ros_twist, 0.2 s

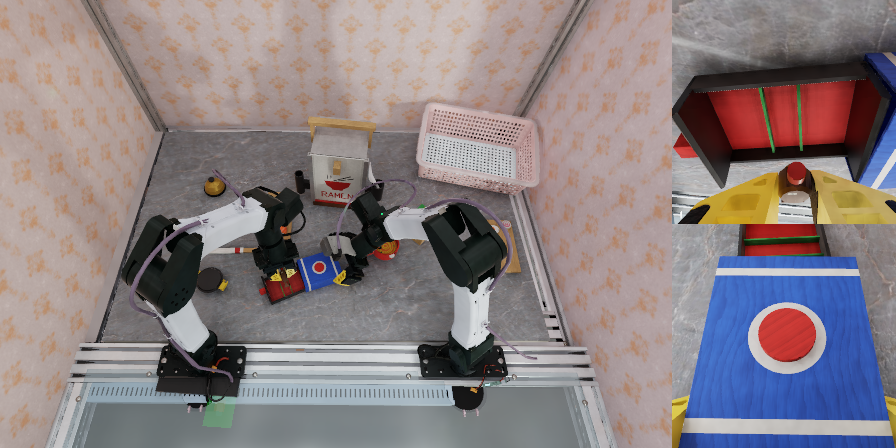R 240 2 27, -26 72 -64, 94 33 0, 78. L 199 126 63, -24 -12 -96, 35 -94 3, 15. Camera -165 -1 939, 50 -1 -86, 0 -100 1

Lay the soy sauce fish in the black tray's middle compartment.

right_twist: {linear: {x: 0.000, y: 0.000, z: 0.000}, angular: {x: 0.00, y: 0.00, z: 0.00}}
right_gripper: {position: 0.069}
left_twist: {linear: {x: -0.002, y: 0.002, z: 0.000}, angular: {x: 0.00, y: 0.00, z: 0.00}}
left_gripper: {position: 0.011}
